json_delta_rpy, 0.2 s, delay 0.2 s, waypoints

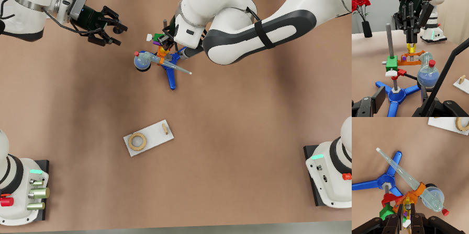R 376 5 223, 12 37 -92, -54 80 25, 15. L 447 163 190, -34 -87 -37, -93 36 1, 61. Camera -185 -6 1067, 34 0 -94, -5 -100 -2

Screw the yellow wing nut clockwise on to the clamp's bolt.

{"right": {"position": {"x": 2.2, "y": 3.9, "z": -6.0}, "rotation": {"roll": 1.1, "pitch": 4.1, "yaw": -10.6}}, "left": {"position": {"x": -0.7, "y": -0.2, "z": 0.7}, "rotation": {"roll": 0.3, "pitch": -0.1, "yaw": 0.1}, "grip": 0.68}}
